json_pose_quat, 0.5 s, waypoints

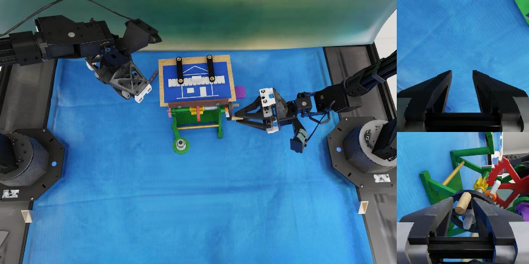R 92 -125 88, -5 96 -29, 14 30 94, 24. L 145 176 156, 3 5 -100, -61 -79 -6, 26. Camera -207 3 771, 36 -1 -93, -3 -100 0
{"right": {"position": [0.092, -0.125, 0.088], "rotation": [0.062, -0.043, -0.802, -0.592], "gripper": 0.024}, "left": {"position": [0.145, 0.176, 0.156], "rotation": [0.028, -0.947, 0.320, -0.005], "gripper": 0.026}}

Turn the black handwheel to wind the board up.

{"right": {"rotation": [0.061, -0.042, -0.802, -0.592], "gripper": 0.023}, "left": {"position": [0.224, 0.208, 0.100], "rotation": [0.101, -0.942, 0.320, 0.006], "gripper": 0.024}}
